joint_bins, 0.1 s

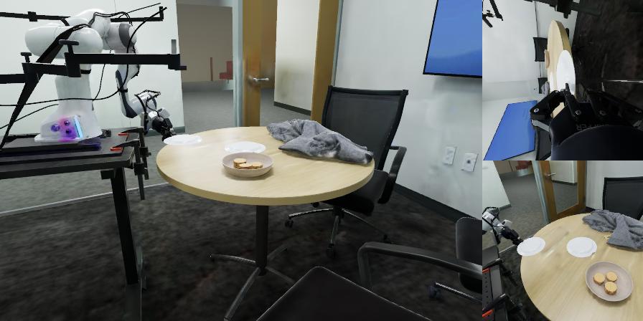R joints 71 70 -4 -89 -45 93 68, 344 310 0, 45 -85 -27, -15 23 -96, 30. Camera 326 -1248 415, 22 91 -34, 97 -24 0

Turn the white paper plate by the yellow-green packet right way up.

128 129 128 129 128 127 128 77
